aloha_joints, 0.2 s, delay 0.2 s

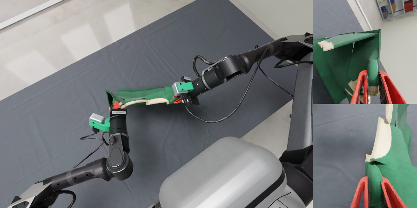R joints 42 120 -42 -12 -48 14, 375 -138 278, 27 65 -72, 94 -35 3, 12. L joints -33 148 -39 75 86 -158, 472 61 312, 84 -36 -42, 23 -45 86, 12. Camera 218 67 926, 27 -19 -94, -58 -82 0
[-0.580, 2.577, -0.686, 1.304, 1.506, -2.753, 0.12, 0.732, 2.096, -0.725, -0.208, -0.836, 0.251, 0.12]

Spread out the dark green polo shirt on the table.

[-0.480, 2.541, -0.625, 1.412, 1.537, -2.710, 0.00, 0.674, 2.103, -0.675, -0.293, -0.840, 0.318, 0.00]
